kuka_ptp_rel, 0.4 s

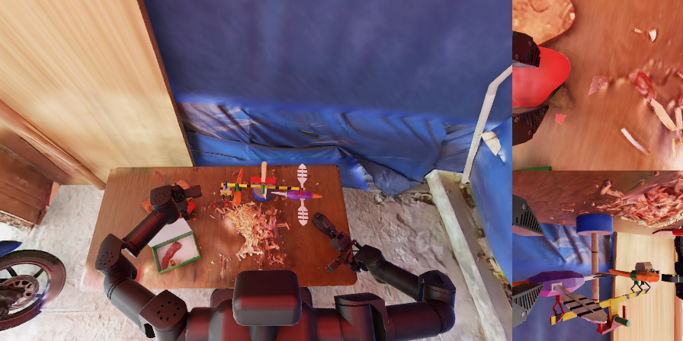R joints -14 -77 69 -99 38 -4 -50, 402 -245 117, 76 65 1, 0 -2 100, 61. L joints -57 59 -70 -92 -6 46 -72, 464 358 20, 1 0 -100, -97 -25 -1, 44. Camera 64 8 1268, 45 1 -90, -1 -100 -1

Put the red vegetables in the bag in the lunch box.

R: GRIP(61.9)
L: PTP_REL {A1 -7.89, A2 4.64, A3 0.39, A4 -9.35, A5 -2.62, A6 5.10, A7 -11.58}
L: GRIP(0.0)
